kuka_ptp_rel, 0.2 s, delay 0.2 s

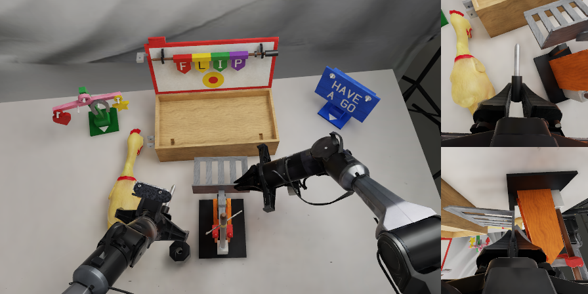R joints 12 116 -72 67 61 68, 355 -41 125, -2 80 -60, -99 6 11, 4. L joints -28 89 -44 5 24 -10, 302 151 101, 42 -17 -89, -40 -92 -1, 17. Camera 94 30 899, 43 -4 -90, -9 -100 0

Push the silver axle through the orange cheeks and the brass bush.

R: PTP_REL {A1 0.03, A2 0.75, A3 0.38, A4 0.61, A5 -0.45, A6 -1.17}
R: GRIP(0.0)
L: PTP_REL {A1 1.66, A2 -5.27, A3 3.87, A4 0.98, A5 -5.23, A6 4.81}
L: GRIP(0.0)
